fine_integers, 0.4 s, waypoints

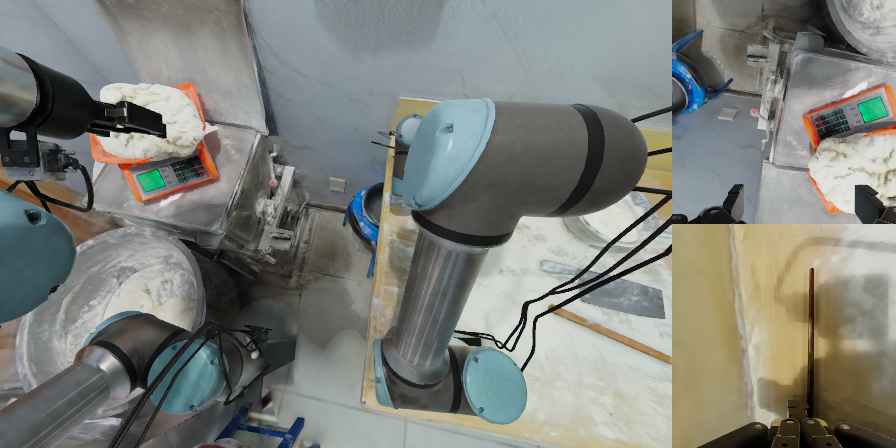R 673 -212 15, 52 -16 -84, -80 26 -54, 0. L 371 334 428, 48 1 -88, 0 100 2, 88. Camera 72 -2 767, 38 2 -92, 2 -100 -2
67338,-21248,1523,-16063,22051,-6464,23,37086,33444,42802,114,26425,199,8756

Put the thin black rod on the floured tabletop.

65656,-20616,2042,-16076,22056,-6449,14,37088,33447,42804,114,26424,201,8760
